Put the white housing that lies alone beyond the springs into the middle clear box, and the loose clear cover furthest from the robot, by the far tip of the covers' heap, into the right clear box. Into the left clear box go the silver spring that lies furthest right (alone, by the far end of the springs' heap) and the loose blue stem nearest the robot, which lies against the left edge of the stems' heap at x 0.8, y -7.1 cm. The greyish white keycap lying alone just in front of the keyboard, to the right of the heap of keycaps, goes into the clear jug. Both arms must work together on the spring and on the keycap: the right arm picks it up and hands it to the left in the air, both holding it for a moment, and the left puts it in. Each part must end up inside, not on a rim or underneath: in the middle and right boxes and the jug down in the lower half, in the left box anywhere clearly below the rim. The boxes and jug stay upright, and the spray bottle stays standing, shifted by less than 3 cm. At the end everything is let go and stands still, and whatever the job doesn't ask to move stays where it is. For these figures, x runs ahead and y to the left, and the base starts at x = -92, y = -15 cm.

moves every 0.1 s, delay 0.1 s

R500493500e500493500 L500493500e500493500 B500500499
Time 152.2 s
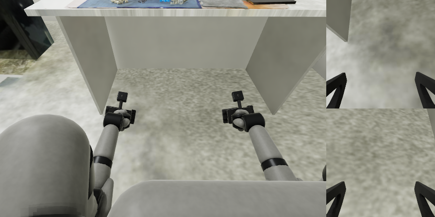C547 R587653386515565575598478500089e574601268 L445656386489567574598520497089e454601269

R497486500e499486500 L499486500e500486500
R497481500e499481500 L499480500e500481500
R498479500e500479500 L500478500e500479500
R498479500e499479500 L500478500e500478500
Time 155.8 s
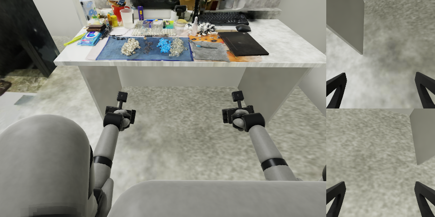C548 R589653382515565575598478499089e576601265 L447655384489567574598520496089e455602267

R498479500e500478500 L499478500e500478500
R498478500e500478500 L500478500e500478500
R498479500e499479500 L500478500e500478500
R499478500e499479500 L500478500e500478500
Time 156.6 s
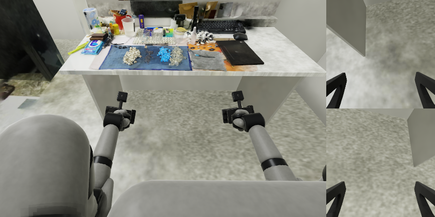C547 R590651387516565575598478498089e576599269 L448653390490567574598520495089e455599273

R499478500e499479500 L500478500e500478500
R498479500e500479500 L499478500e500478500
R498479500e500478500 L499478500e500478500
R498478500e499478500 L500478500e500478500
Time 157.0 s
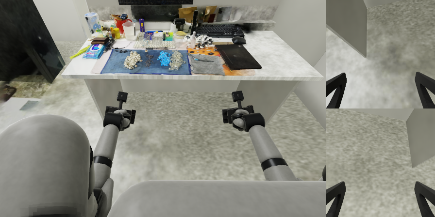C547 R588651385515565575598478499089e576600267 L447654386489567574598520497089e455600269

R498478500e499478500 L500478500e500478500
R497478500e499479500 L499478500e500478500
R498479500e499479500 L500478500e500478500
R498479500e500479500 L500478500e500478500
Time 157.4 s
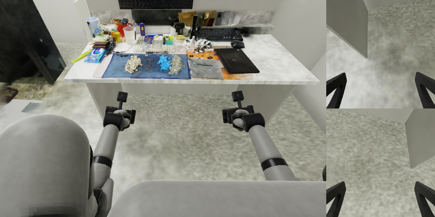C548 R589656384515565575598478499089e577605267 L447659385489567574598520497089e456605268

R498478500e500479500 L500478500e500478500
R498478500e499479500 L499478500e500478500
R498479500e499478500 L499478500e500478500
R498479500e499478500 L500478500e500478500
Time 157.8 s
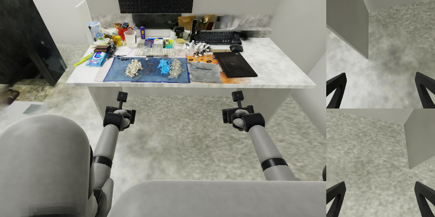C547 R587654385515565575598478499089e574603267 L445657386489567574598520496089e454603269

R498484500e500485500 L500484500e500484500
R498491500e500492500 L500491500e500491500
R498497500e499497500 L499497499e500497500
Re499498500 Le500498500
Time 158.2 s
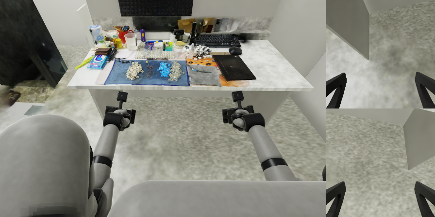C548 R586657383515565575598478499089e573606266 L445659385489566574598520496089e453606268

R498500499e499499500 Le500498500
R498500500e499499500 Le500498500
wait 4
R500493499e500492500 L500492500e500492500
R500485499e500485500 L500485500e500485500
R500480500e500480500 L500480500e500480500
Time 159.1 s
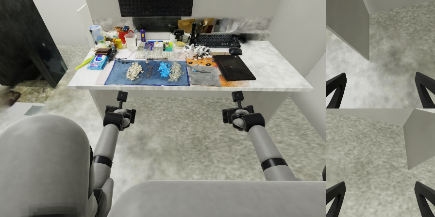C548 R588654384514565575598478500089e577603266 L447656385488566574598520497089e456603267

R500478501e500479500 L500479500e500478500
R500478500e500478500 L500479500e500478500
R500478500e500478500 L500479500e500478500
R500478500e500478500 L500479499e500478500
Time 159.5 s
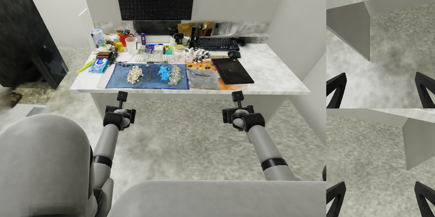C547 R586650382515565575598478500089e574599265 L444652383489566574598520497089e453599266

R500478500e500478500 L500479499e500478500
R500478500e500478500 L500479500e500478500
R500478500e500478500 L500479500e500478500
R500478500e500478500 L499479500e500478500
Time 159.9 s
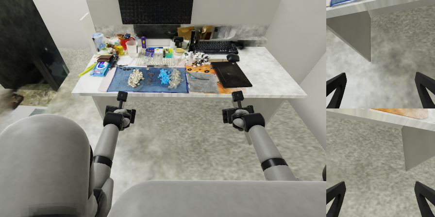C547 R588654382516565575598478498089e575602264 L447656385490566574598520495089e454602267

R500478500e500478500 L500479499e500478500
R499478500e500478500 L500479499e500478500
R500478500e500478500 L500479500e500478500
R500478500e500479500 L500479500e500478500
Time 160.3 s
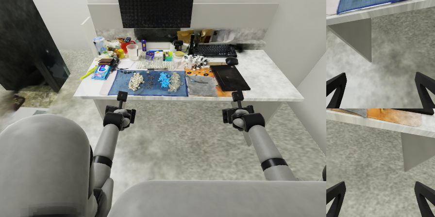C547 R589651387515565575598478499089e577600269 L448653388489566574598520497089e456600271

R500479500e500480500 L500481500e500480500
R500486501e500487500 L500488499e500487500
R500492501e500493500 L500494500e500493500
R500497500e500498500 Le500497500
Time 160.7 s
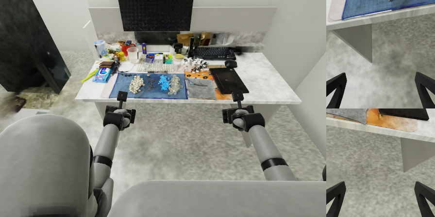C548 R592659382515565575598478499089e580608265 L451661384489566574598520497089e459608266

Re500499500 Le500499500
Re500499500 Le500499500
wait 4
R500499496496495501460 L503499489496507500460
R500499492492490501460 L506498478492514500460
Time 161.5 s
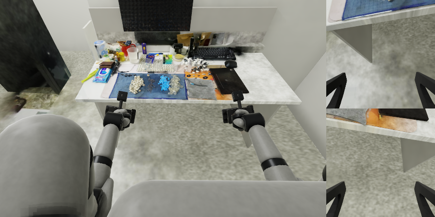C548 R589655385513566574598479502075e579603268 L448657386491568573598520493075e453603268

R502497491491487501460 L506497473491517500460
R501496492491487501481 L506501471490517500473
R502496492491487500500 L507501471490518500489
R501496492491487501500 L507500472490518500500
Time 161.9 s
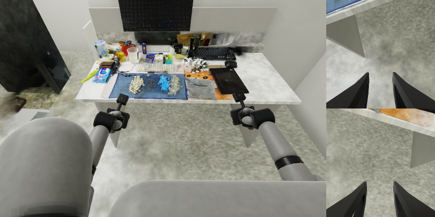C548 R589655381499576565596482522034e587598268 L451656375508576564593517468027e442599263

R501496492491487501500 L506499472490517500500
R503496492491487501500 L507499472490517500500
R503496491490487501500 L507498472490518500500
R504496490490487500500 L506498472490518500500
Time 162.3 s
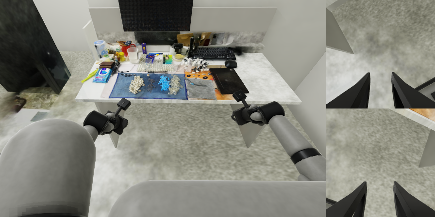C548 R588654377486583553590489542034e596591270 L454656364522584549582510444027e431592260

R505497490490488500500 L506496473491517500500
R506498490490488501500 L506493476491518500500
R507496490490488499500 L508493475492518502500
R507495491491488497500 L506492474493517504500
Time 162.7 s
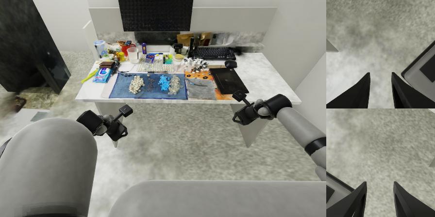C548 R588654373476590537582498558034e602583273 L456655353531590530567501426027e422582259

R506493491493488494500 L507491472495517507500
R507492490493489491500 L506491471496517510500
R507492489493489490500 L506490470496517511500
R506490490493489490500 L504490470496516512500
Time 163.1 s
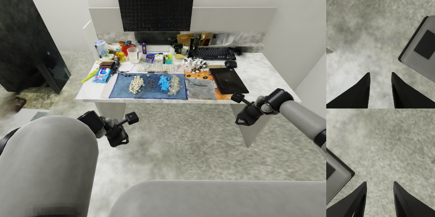C548 R589652368480595522571498571034e605575276 L461653340527595516547502412027e416573259

R507488491493489490500 L503489471497516512500
R506488491493489491500 L505488471497517511500
R506488492494490491500 L504488472496516511500
R507490491494490490500 L504488474496515511500
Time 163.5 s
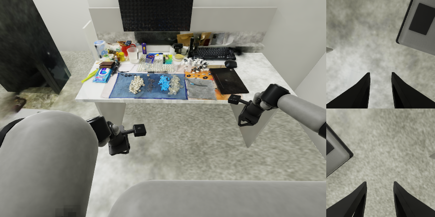C548 R590649363490599510559498581034e607568280 L463650327514599506526502403027e413564261

R505493495496494494500 L503491486499510507500e498479508
R504494497496494495500 L502493488499509506500e500481509
R505496495496493494500 L499492490499510508500
R504498495496494494500 L500493491499510507500
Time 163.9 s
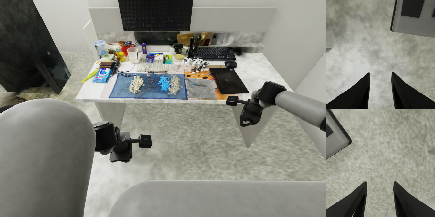C548 R590647361497600503550499587034e607563282 L464648319504600501511500401027e413558263

R504503498498497497500 L502500495500505503500
R504506500 L502505499
R501508500 L501507499e503497505
R500508499 L502509497e503497506
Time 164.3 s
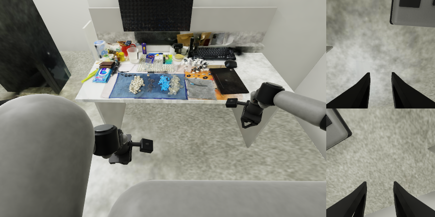C548 R591648360500600501548499588034e607562282 L464649317501600500507500400027e413557263

R501509498 L501506501501501500500
R502509499 L502503507502502500500
R502508500 L502505502
R501505501 L501504501
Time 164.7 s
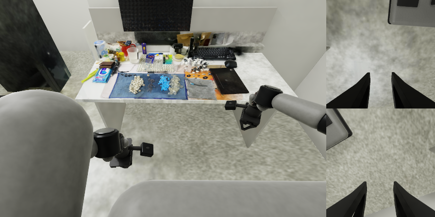C548 R591651359500600500547500588034e606564282 L464652316500600499506499400027e414557265

R502502501 L502502501
R502501502 Le501496504
R502501502 Le501496503
R502501501 L501498503
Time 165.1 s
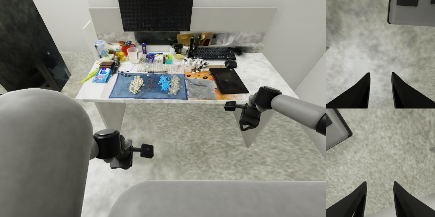C548 R591652359500600500547500588034e606564282 L464653315500600498506498400027e414557265

R502501501 L501497505
L501499501
hold
hold
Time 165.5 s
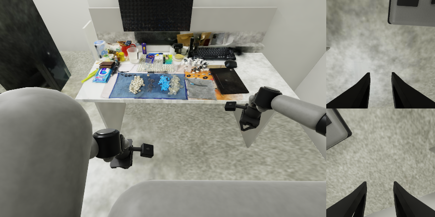C548 R591652359500600500547499588034e606564282 L464653316500600499506499400027e414557266

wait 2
B505500500
B510499500
B515499500
B518499500
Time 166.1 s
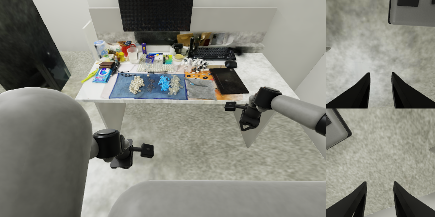C548 R591652360500600500547499588034e606564284 L465653317500600499505499400027e414557267

B519499500
B519498499
B519498500
B519498500
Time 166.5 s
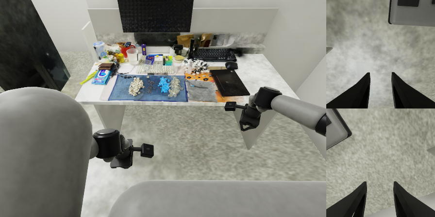C548 R592655356500600501547499588034e606567279 L465655312500600499506499400027e415559262

B519498500
B519498500
B519498500
B519498500
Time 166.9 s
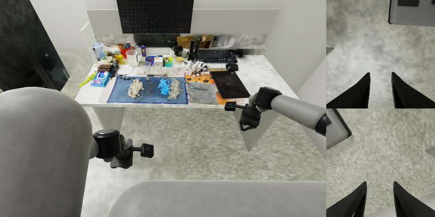C548 R591651360500600500547499588034e605563283 L464652317500600499505499400027e414555267

B520499500
B520499500
B520499500
B519498500
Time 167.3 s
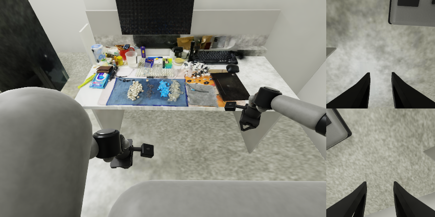C548 R593654361500600500547499588034e607566284 L466654318500600499505499400027e416558267

B519498500
B519498500
B519498500
B519498500
